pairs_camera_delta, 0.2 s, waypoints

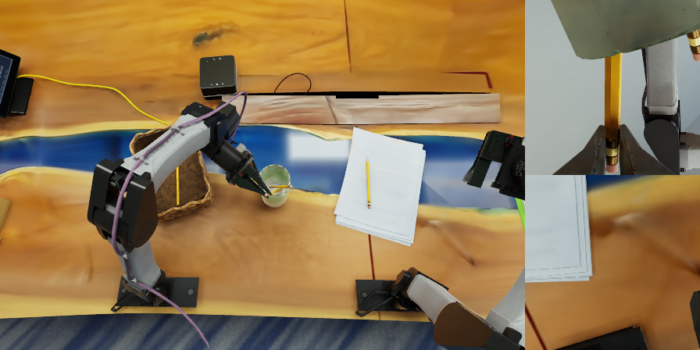R 452 14 587, 22 -13 97, 94 29 -17, 87. L 7 39 699, 75 61 25, 66 -74 -16, 7. Camera 851, -4 -37 -93

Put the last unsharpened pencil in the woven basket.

R: position x=+0 y=+0 z=+0 | L: position x=-8 y=-9 z=-44 rotation rx=+1.5 ry=+0.4 rz=+0.2 grip=-7
